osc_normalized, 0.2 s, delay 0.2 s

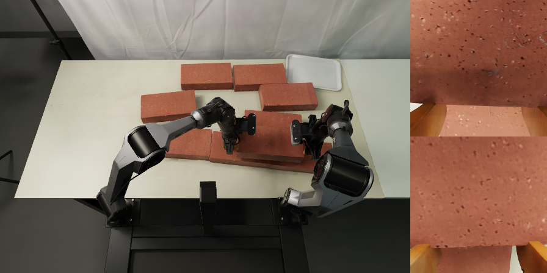R 219 -365 111, 7 6 -100, 99 -10 6, 71. L 244 -111 103, 2 -27 -96, -99 10 -5, 70. Camera -177 -5 952, 46 1 -89, -1 -100 -1

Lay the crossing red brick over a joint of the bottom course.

[-0.009, -0.001, -0.028, 0.000, 0.000, 0.000, -0.42, -0.001, -0.001, -0.026, -0.001, -0.004, 0.003, -0.40]
